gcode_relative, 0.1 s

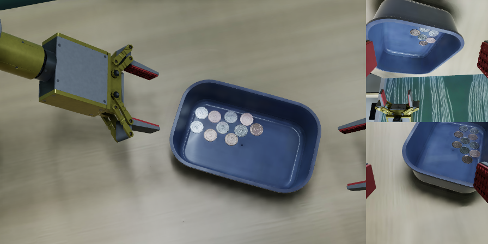R 371 -242 121, 15 78 -61, 98 -18 1, 83. L 529 27 123, -13 -69 -71, 98 -19 0, 83. Camera 187 62 952, 34 -8 -94, -23 -97 0

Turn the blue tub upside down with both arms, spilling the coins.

T1 G91 G1 X-0.5 Y0.6 Z-0.9
